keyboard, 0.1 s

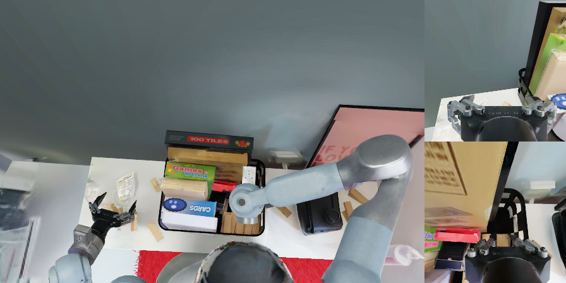R 133 1156 285, 13 93 34, 99 -11 -9, 24. L -298 1064 236, 22 56 80, 97 -1 -26, 104. Camera 1284, 0 93 37, 100 0 0

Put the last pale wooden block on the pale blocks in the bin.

R> f3 x12
